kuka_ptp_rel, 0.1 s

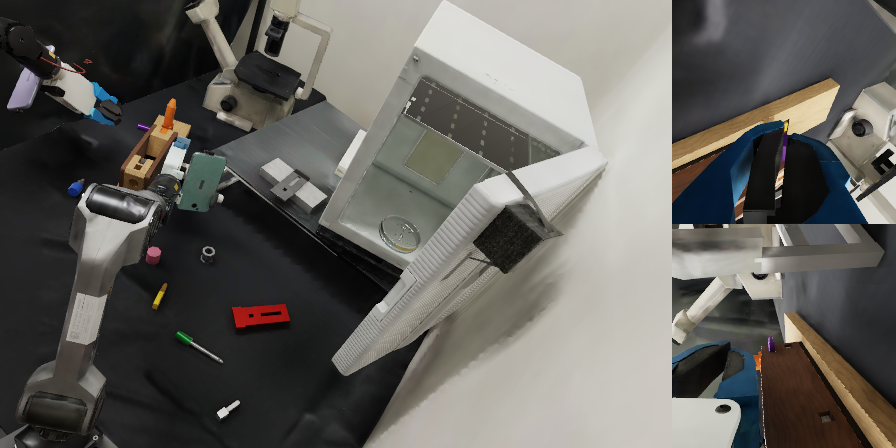R joints 31 121 -69 0 -34 -130, 575 61 118, 85 46 -26, -25 -8 -97, 0. L joints 6 104 -83 -14 38 35, 541 236 92, 67 -13 -73, 69 46 55, 0. Camera -174 -509 867, 74 13 -66, 47 -80 37

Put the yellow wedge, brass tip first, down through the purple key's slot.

R: PTP_REL {A1 -0.13, A2 -0.03, A3 -0.07, A4 -0.39, A5 0.05, A6 0.21}
